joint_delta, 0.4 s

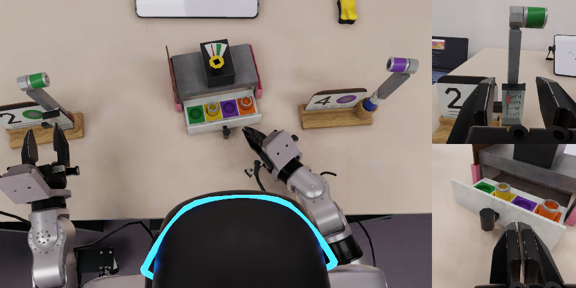R joints 0 -20 14 -26 7 22 22, 283 -56 43, 76 60 -24, 63 -77 10, 0. L joints 23 31 25 -33 -39 2 1, 258 293 147, 99 16 6, 16 -99 1, 38. Camera 62 15 671, 30 -1 -95, -4 -100 0

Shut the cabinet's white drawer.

R493509484488538587502500 L500500500500500500500501
